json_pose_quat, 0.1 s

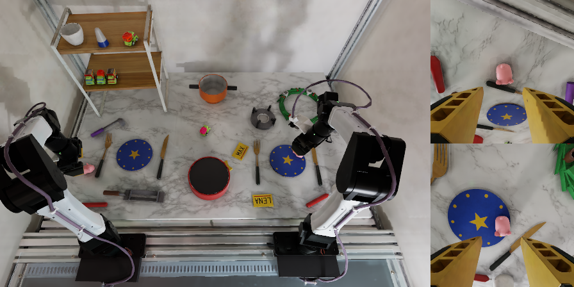R 332 -346 73, 13 9 -99, 62 -78 1, 55. L 266 462 66, 0 0 -100, 95 30 0, 55. Camera -109 -6 850, 50 -1 -86, -1 -100 1
{"right": {"position": [0.332, -0.346, 0.073], "rotation": [0.023, -0.941, -0.329, -0.075], "gripper": 0.055}, "left": {"position": [0.266, 0.462, 0.066], "rotation": [0.000, 0.592, 0.806, 0.001], "gripper": 0.055}}

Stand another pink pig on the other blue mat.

{"right": {"gripper": 0.056}, "left": {"position": [0.269, 0.465, 0.050], "rotation": [0.006, 0.550, 0.835, 0.001], "gripper": 0.056}}
